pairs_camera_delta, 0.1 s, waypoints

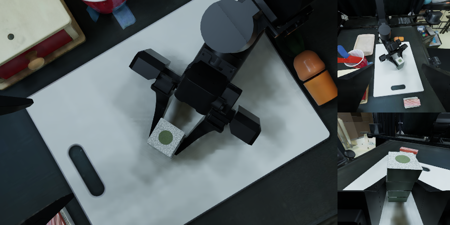R 0 37 650, -52 82 25, -84 -54 4, 34. L -113 35 415, 69 -25 68, 42 90 -9, 86. Camera 702, 0 -8 -100

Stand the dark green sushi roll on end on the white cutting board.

R: position x=+3 y=-4 z=+2 grip=+52 | L: position x=+0 y=+0 z=+0
